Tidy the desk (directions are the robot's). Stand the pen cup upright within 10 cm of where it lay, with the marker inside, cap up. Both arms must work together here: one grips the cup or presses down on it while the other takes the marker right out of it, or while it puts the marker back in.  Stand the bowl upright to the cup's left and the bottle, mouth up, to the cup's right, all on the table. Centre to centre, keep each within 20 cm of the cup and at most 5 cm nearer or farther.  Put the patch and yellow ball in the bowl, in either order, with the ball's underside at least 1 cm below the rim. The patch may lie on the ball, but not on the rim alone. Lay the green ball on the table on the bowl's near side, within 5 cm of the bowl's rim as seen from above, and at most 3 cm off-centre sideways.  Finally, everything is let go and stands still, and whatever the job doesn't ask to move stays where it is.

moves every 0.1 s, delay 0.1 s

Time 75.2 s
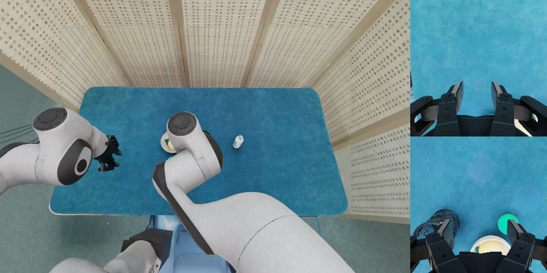C569 R488678297499600501414499450068e544560207 L416672294500600497500503600036e418558188

R506499495
R506498495
R506498496
R504498497
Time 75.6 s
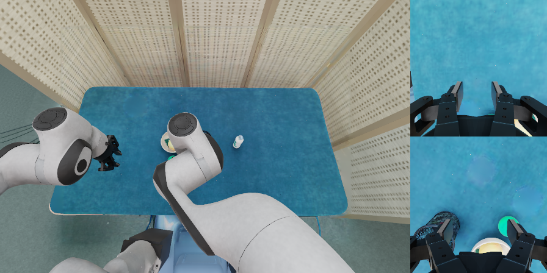C569 R489678296499600500413500450068e544560206 L416672294500600497500503600036e418558188

R502498498
hold
hold
hold
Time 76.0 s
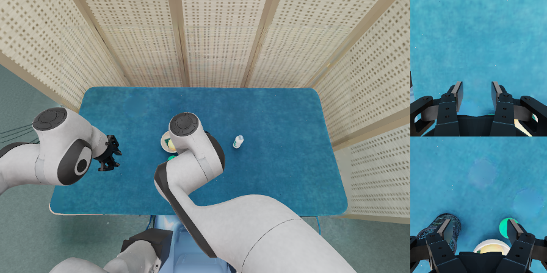C569 R490678296500600500413500450068e545560206 L416672294500600497500503600036e418558188

hold
hold
hold
hold
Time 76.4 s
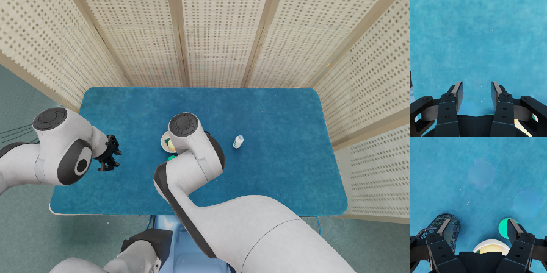C569 R490678295500600499413500450068e545560205 L416672294500600497501503600036e418558188

hold
hold
hold
hold
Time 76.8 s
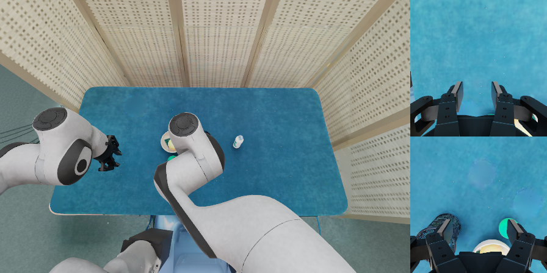C569 R490678295500600499413500450068e545560206 L416672294500600497501503600036e418558188

hold
hold
hold
hold
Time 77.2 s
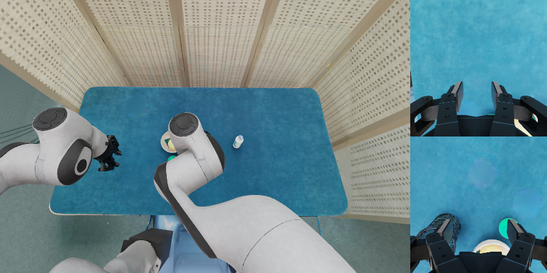C569 R490678295500600499413500450068e545560206 L416672294500600497501503600036e418558188

done
